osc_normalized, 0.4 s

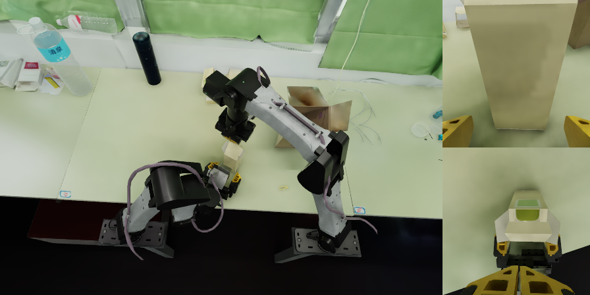R 262 2 192, 2 3 -100, -49 -87 -4, 0. L 222 17 31, 87 -43 -22, -45 -90 -1, 71. Camera -124 31 880, 46 1 -89, 4 -100 1

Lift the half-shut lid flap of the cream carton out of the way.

[0.000, 0.000, 0.000, 0.000, 0.000, 0.000, 1.00, 0.069, -0.043, -0.007, 0.008, 0.011, -0.003, -0.42]
